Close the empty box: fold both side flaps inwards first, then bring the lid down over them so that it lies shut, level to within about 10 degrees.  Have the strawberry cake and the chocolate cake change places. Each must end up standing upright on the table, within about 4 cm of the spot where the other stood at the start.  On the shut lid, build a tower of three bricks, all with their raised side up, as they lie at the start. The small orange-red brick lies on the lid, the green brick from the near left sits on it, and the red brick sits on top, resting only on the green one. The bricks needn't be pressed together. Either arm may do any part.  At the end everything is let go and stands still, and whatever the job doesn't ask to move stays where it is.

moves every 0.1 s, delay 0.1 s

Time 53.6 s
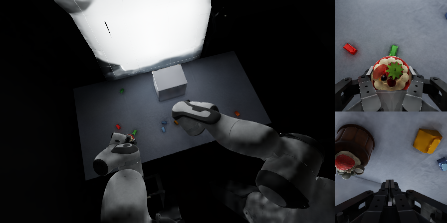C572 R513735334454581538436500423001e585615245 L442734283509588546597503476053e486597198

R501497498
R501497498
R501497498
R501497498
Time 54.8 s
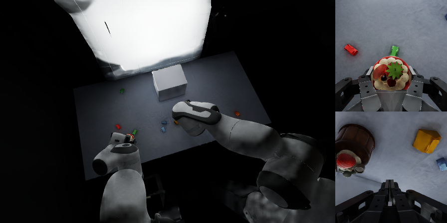C572 R513734333455581538437501423001e585615244 L442734283509588546597502476053e485597198

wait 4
R502485500
R503471500
R516468499500501500540
R529470495500502500540
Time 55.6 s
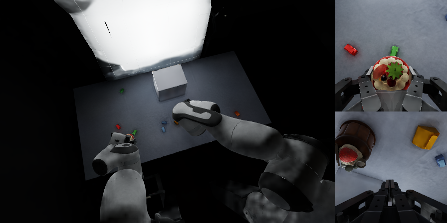C572 R514729334454580538437500422004e587612242 L442734283509588546597502476053e485597198

R539482492500503500540
R543492491499503500540
R540499492499501500540
R532501494500500499540
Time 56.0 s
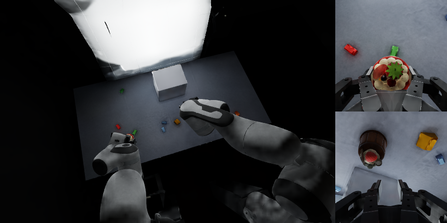C572 R525725333455581539434500425038e592606239 L442734283509588546597502476053e485597198

R519500495500500500540
R513499496501500500539
R509499496501499500530
R510499497501499500522
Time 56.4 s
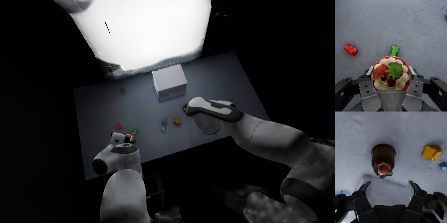C572 R531725332456581538434499425067e595604239 L442734283509588546597502476053e485597198

R510499498501500500513
R510498499501500501505
R509498499
R509498499
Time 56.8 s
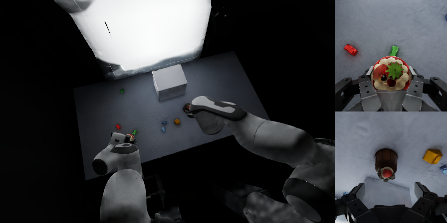C572 R535726331456581539433500425085e596603239 L442734283509588546597502476053e485597198

R508498499
R505498499
R502498499
R499498499
